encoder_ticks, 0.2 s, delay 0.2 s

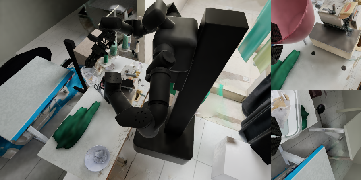R joints -55 -15 42 -109 -74 76 -28, 492 129 446, 48 61 -62, 81 -58 6, 2. L joints 61 82 47 -142 -32 -20 -51, 315 210 351, 32 -34 -89, -25 87 -42, 4. Camera -22 780 1197, 16 -58 -80, -96 -26 0
1425,1882,2530,805,1206,2918,1726,2,2738,2979,2582,438,1678,1820,1468,4

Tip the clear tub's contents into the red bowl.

1338,1897,2573,839,1211,2961,1759,0,2738,2979,2582,438,1678,1820,1468,0
